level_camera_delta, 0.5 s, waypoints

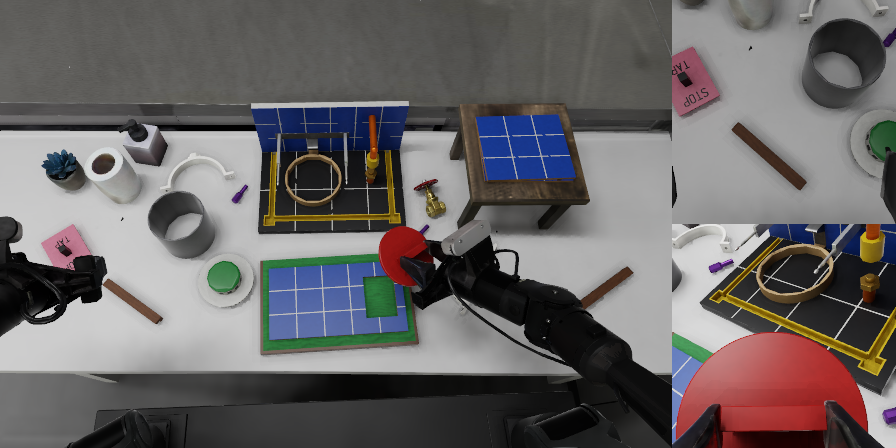R 128 690 262, -63 52 58, 76 24 61, 44. L -355 572 198, -8 82 57, 99 0 13, 96. Camera 849, 0 91 42, 100 0 0

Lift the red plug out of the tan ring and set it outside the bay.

R685576516478561474456
